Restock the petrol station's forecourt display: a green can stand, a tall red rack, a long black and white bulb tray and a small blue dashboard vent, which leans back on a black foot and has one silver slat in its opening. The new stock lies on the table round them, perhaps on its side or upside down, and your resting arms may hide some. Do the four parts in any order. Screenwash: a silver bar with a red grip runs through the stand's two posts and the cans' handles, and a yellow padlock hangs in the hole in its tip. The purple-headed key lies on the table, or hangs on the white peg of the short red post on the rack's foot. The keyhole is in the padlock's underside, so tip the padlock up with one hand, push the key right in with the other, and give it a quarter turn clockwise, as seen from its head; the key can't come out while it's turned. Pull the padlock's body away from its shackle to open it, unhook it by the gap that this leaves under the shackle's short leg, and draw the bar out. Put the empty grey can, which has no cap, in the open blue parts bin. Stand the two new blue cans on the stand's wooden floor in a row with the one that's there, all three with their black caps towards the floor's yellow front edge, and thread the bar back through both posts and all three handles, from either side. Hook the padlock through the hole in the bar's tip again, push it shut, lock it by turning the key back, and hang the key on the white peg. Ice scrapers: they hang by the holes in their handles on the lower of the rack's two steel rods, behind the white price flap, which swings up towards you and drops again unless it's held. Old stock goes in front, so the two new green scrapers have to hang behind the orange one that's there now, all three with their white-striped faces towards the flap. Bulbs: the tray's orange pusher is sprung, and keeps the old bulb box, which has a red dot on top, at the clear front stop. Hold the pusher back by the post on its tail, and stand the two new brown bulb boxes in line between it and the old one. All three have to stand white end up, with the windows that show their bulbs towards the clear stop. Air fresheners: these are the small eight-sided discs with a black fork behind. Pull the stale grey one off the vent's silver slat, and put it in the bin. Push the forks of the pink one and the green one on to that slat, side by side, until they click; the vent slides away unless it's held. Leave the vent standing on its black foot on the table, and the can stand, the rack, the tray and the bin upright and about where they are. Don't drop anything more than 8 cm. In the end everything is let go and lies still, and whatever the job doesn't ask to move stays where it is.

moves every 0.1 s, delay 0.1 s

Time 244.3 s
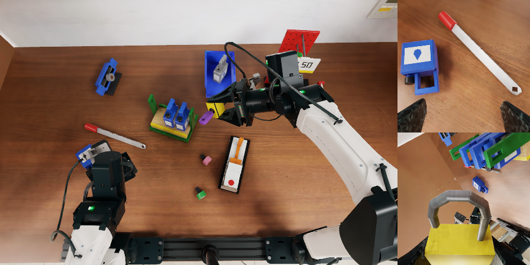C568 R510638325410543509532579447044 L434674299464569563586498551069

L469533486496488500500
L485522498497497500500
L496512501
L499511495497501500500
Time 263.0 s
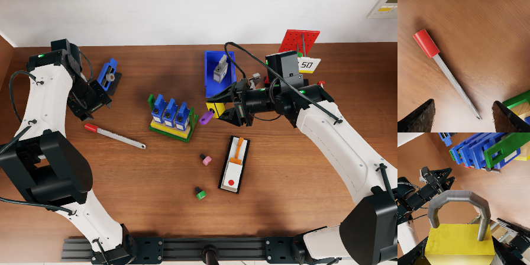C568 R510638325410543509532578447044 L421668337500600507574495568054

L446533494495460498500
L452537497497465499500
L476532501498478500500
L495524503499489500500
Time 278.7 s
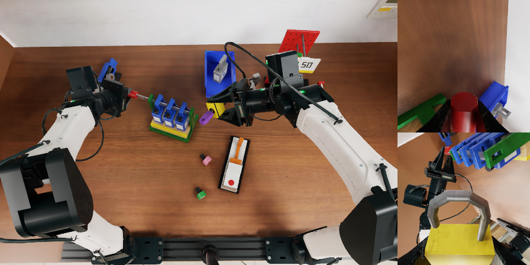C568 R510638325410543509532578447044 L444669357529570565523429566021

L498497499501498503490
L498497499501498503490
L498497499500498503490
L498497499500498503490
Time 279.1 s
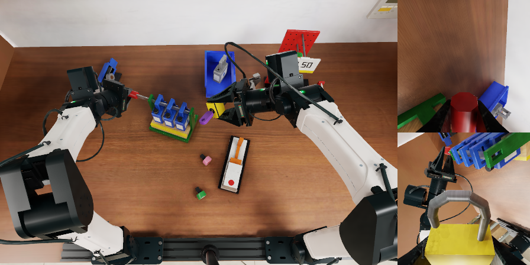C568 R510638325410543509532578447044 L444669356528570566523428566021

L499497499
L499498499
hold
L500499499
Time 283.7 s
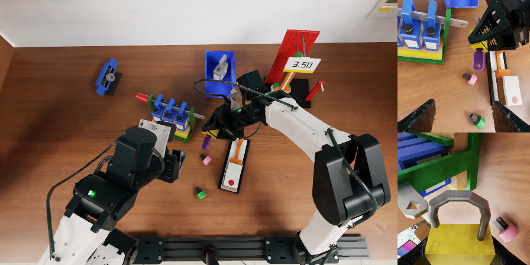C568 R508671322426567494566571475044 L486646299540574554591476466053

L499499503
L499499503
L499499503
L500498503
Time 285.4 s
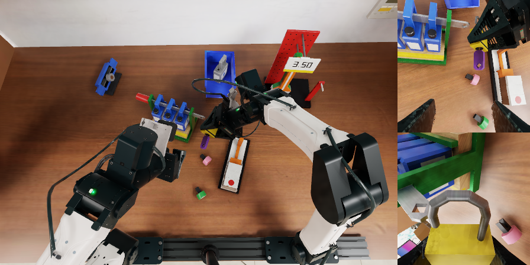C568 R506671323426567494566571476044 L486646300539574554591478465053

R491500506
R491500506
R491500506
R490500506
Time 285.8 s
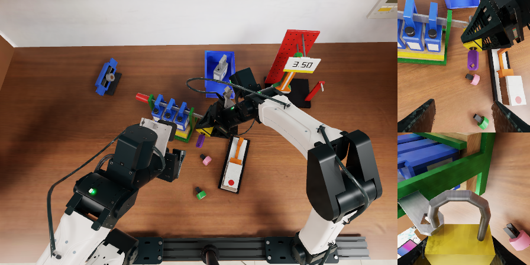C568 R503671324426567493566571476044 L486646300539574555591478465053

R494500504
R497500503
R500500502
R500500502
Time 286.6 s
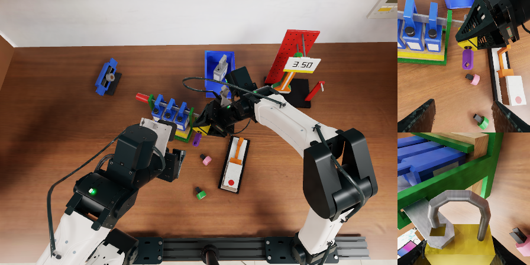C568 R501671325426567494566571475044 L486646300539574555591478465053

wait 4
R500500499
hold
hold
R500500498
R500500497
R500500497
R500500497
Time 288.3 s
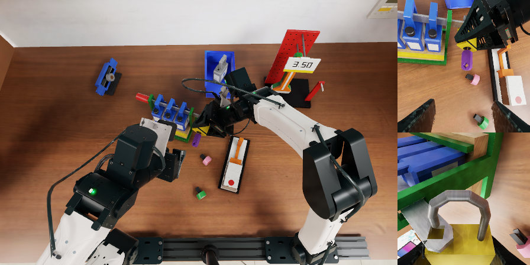C568 R501672325426567494566571475044 L486646300539574555591478465053

R500497498
R500496498
R500496499
R499497499
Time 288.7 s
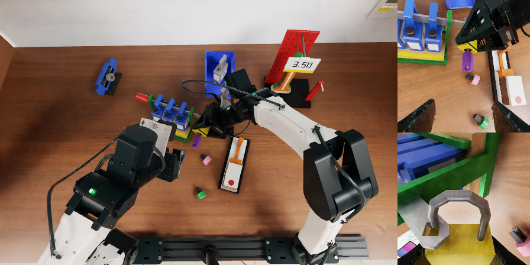C568 R501672324426567494566571475044 L486646300539574555591478465053

hold
R499499498
hold
hold
R500499499
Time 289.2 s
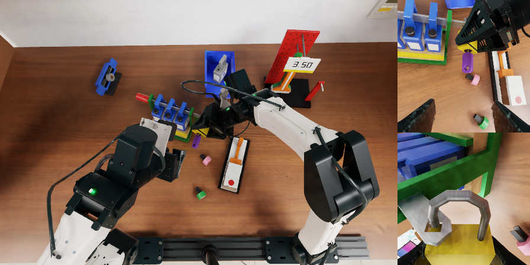C568 R500671323426567494566571475044 L486646300539574555591478465053

hold
R499500499
R499500499
R499500498
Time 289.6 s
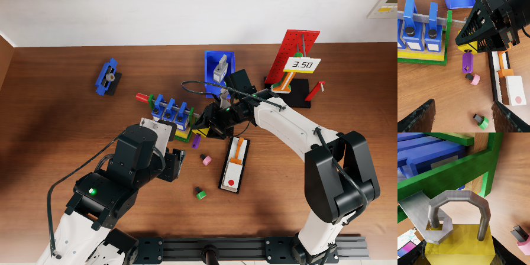C568 R500671323426567494566571475044 L486646300539574555591478465053

hold
hold
R500500499
hold
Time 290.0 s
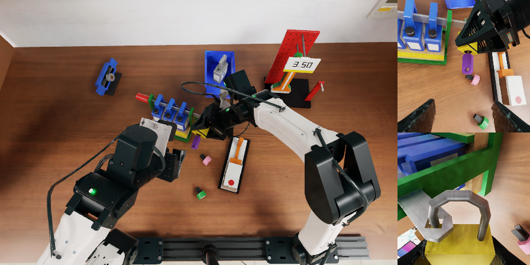C568 R500671323426567494566571475044 L486646300539574555591478465053

hold
hold
hold
R498500497
R497500493
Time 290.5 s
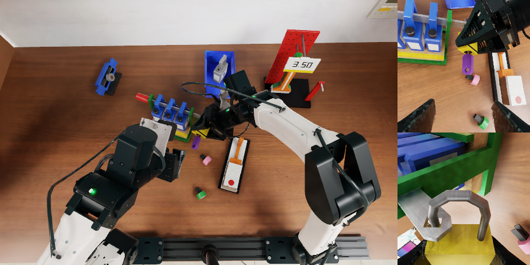C568 R500671323426567494566571475044 L486646300539574555591478465053

R497504493
R498507495
R500507498
R501505499
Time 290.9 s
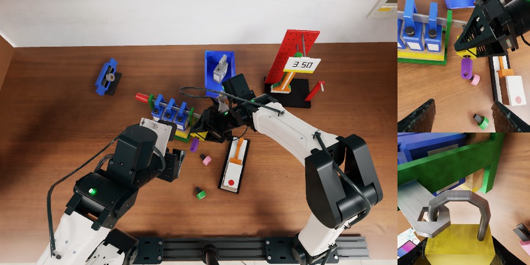C568 R499672321426567495566572477044 L486646300539574555591478465053

R501505499
R501505499
R501505499
R501505499
R501505499
R501505499
R501504499
R501504499
R501504499
R501504499
R501504499
R501503499
R501503499
R501503499
R501503499
R501503499
R501503499
R501503499
R500503499
R501503500
R501503500
R500503500
R500503500
R501503500
R501503500
R501503501
R501503501
R501502501
R501502502
R501502502
R501502503
R501502504
R501502504
R501502506
R502502509
R503501511
R503502514
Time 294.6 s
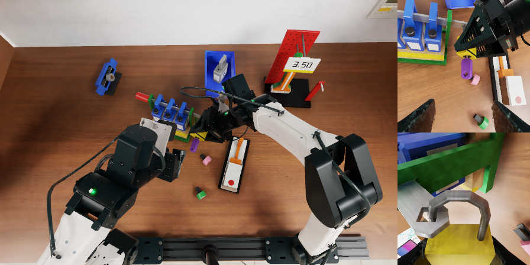C568 R499672321425566494565572476044 L486646300539574555591478465053

R504502516
R504502517
R504502516
R504502517
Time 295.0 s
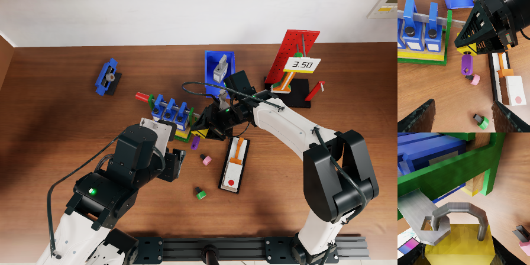C568 R500672323425565492565572475044 L486646300539574555591478465053

R505502518503500498490
R505502518503500498490
R504502516503500498490
R503502513504500498490
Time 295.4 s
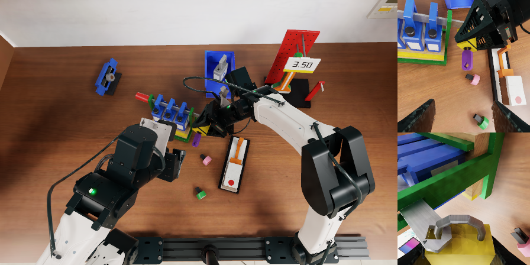C568 R501672325425565491565572474044 L486646300539574555591478465053

R503503512504501498490
R503503512504501498490
R503503512504501498490
R503503512504501498490
R503503512504501498490
R503503512504501498490
R500497503504501499490 L506520509497499501500
R496490494505501500490 L513540519495498502500
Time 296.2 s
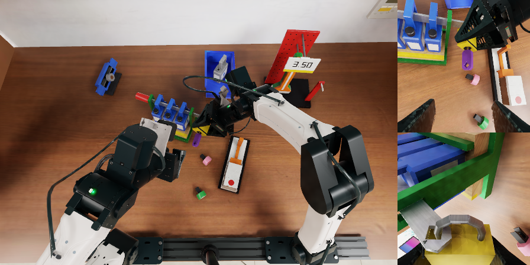C568 R501671325425565491565572474044 L486646300539574555591478465053

R499490497504505506490 L516549522494498502500
R502489502502508512490 L514557517492499503500
R502488501499508517490 L511532513498500502500
R500488499496507519490 L509509510502501501500
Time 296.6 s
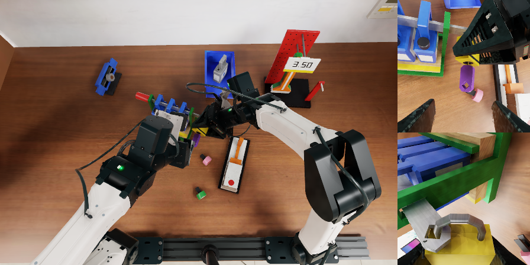C568 R500672325420559497558578477044 L492657310538575554592477467053

R500489498493507520490 L504503503
R500490497492507520490 L502503500
R501495496489506519490 L502503499
R501500496486505518490 L502503499
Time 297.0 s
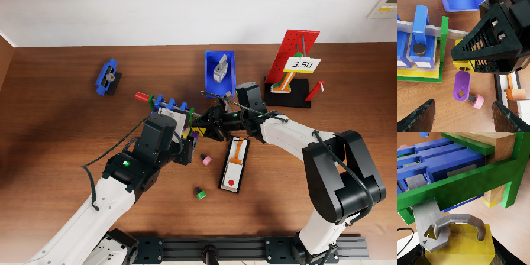C568 R499671325408540503538589475044 L493658312538574555592477467053

R502499496485503519490 L502503499
R502498495484502520490 L502503499
R501495497485501517490 L501504498
R501492500486500514490 L501504499
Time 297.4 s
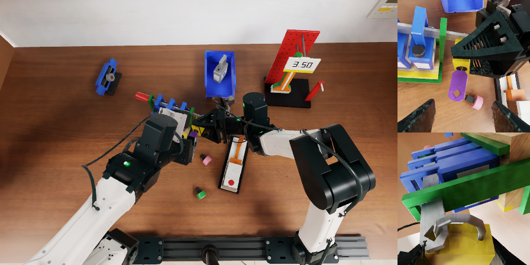C568 R498670326402519507516595473044 L493658312538574555591478466053

R501494500487499508490 L500503499
R502496500490499504490 L500504498
R502496500493499502490 L499503498
R502497500496499502490 L499503498
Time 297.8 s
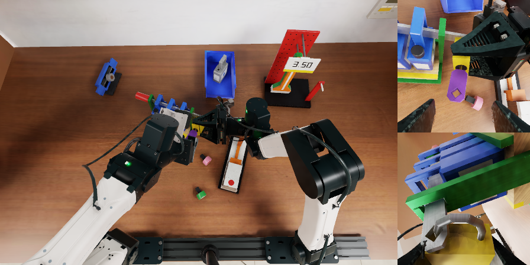C568 R497669326401511507508593464044 L494658312538574555591478466053

R502498500 L499503498
R502498500 L499503498
R502498500 L499502499
R502498500
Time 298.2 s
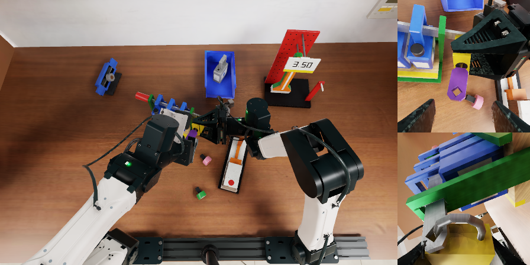C568 R497669326401510506507592462044 L494658312538574555592478466053

R502498500
R501499501
R501499501
hold
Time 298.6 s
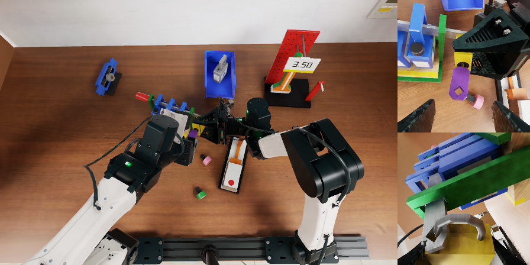C568 R498669326401509506507592461044 L494658312538574555592478466053

hold
L503505504
L505511508
L506518511499501500500
L505522510
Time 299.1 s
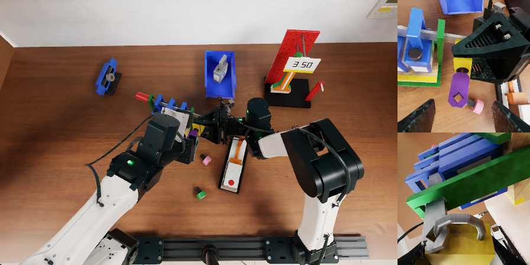C568 R498669326401509505507592461044 L495660314539573556591478466053

L506521510498502501495
L506519510498502500495
L504513507
L502508502
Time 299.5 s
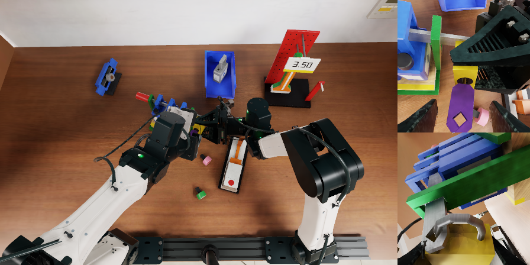C568 R498669326401509505507592461044 L497666317538574555591479465049

L501503501
hold
hold
hold
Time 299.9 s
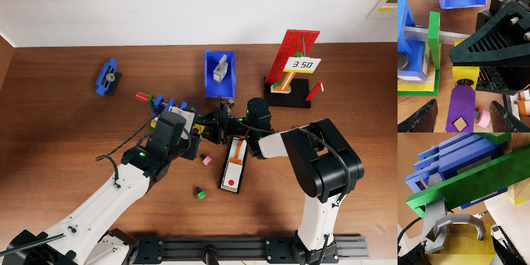C568 R498669326401509505507592461044 L497667318539574555591479464049

hold
hold
hold
R500498501
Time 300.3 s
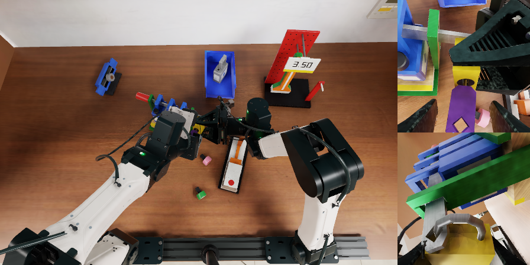C568 R498669326401509505507592461044 L497668318539575554591478464049

R500498501 L500499500500499500460
L500499500501499500460
L500499501501499500482
L500499500500499500489
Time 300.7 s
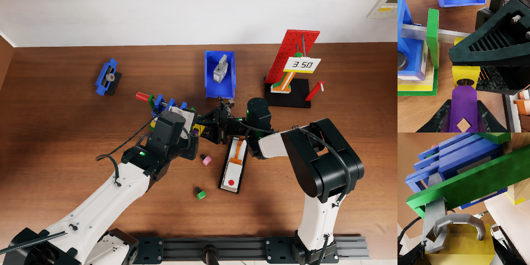C568 R498669326401509505507592461044 L497668318540575554591478464021

L499499500500499500489
L500499500500499500489
L500497501496495490490
L501495501491490480490
L501495501487487472490
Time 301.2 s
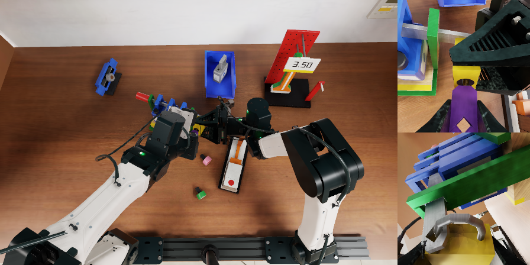C568 R498669326401509506506592461044 L497668318542574553590473466021

L501495500485487468490
L501496500484487467490
L500496500483487467490
L500496500483486468490
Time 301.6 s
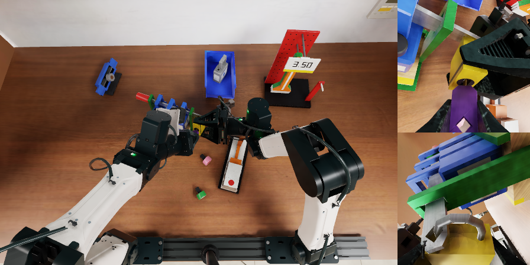C568 R498669326401509506506592461044 L498667318558565549580443482021

L500496500482486468490
L499496500482487468490
L499496501481487467490
L499496501481487467490
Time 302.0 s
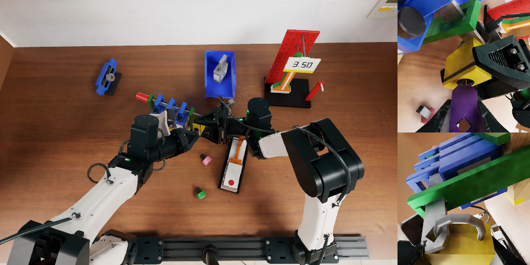C568 R498669326401509506506592461044 L499667317571551548558418501021

L498496501480487467490
L498496500480487467490
L497497500479488467490
L497497502478487468490
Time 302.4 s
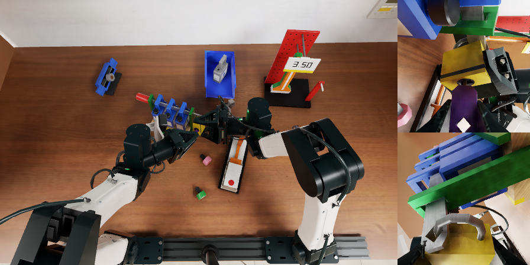C568 R498669326401509505506592461044 L499666317580532551526405519021

L496498504478486468490
L497498503481489474490
R499500502 L498499502484493480490
R499500502 L498499502489496488490
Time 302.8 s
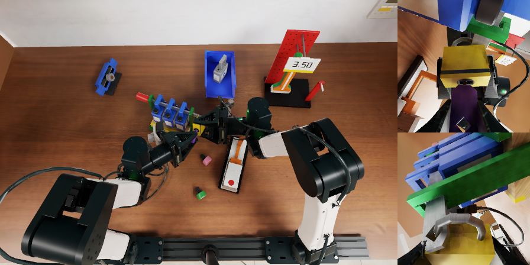C568 R498668326400509504507592461044 L499665317581516556495406534021

R500500502 L498500502493497494490
R500500502 L498501502496498497490
L498501502497498498490
L498501502498498499490
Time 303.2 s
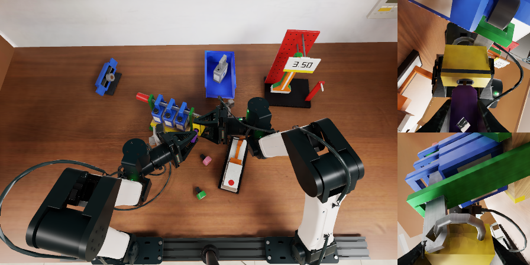C568 R498668326400509504507592461044 L499665317582514556488409539021

L499501502
L499501502
L499501502
L499501502
